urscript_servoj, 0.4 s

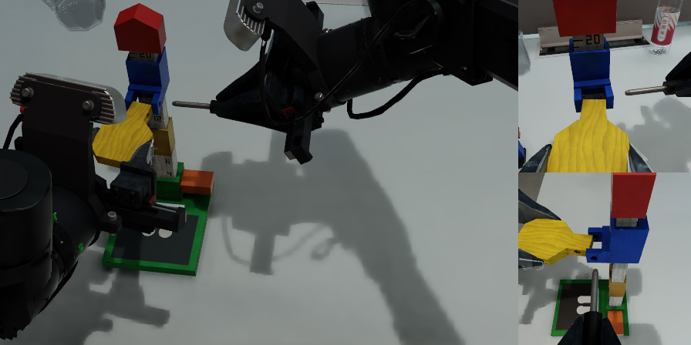R joints 26 117 97 -30 -48 -44, 411 29 176, 5 86 -51, 100 -6 0, 11. L joints -38 80 29 36 -26 -5, 360 119 169, 94 -20 -26, -21 -98 0, 45. Camera -31 -29 623, 63 5 -77, 7 -100 0
servoj([0.4521, 2.0459, 1.6989, -0.5310, -0.8393, -0.7739]) # right
rq_move(222) # right
servoj([-0.6683, 1.3946, 0.5136, 0.6309, -0.4475, -0.0886]) # left
rq_move(123) # left

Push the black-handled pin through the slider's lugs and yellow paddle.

servoj([0.4521, 2.0459, 1.6988, -0.5299, -0.8393, -0.7739]) # right
rq_move(255) # right
servoj([-0.7442, 1.4623, 0.5803, 0.5985, -0.6395, -0.1588]) # left
rq_move(255) # left
